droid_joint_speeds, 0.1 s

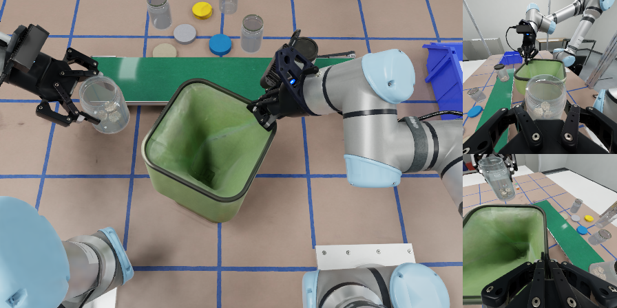R joints 93 -112 131 -131 -58 -53, 374 -76 274, 29 54 -79, 88 -47 0, 6. L joints -62 -81 -108 -129 50 151, 354 217 318, -22 -83 -51, -97 25 0, 76. Camera 0 -5 926, 38 -3 -93, -2 -100 3

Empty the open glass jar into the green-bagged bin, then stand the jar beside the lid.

[0.00, 0.00, 0.00, 0.00, 0.00, 0.00, 1.00, -0.08, 0.04, 0.12, -0.18, 0.01, 0.03, 0.60]
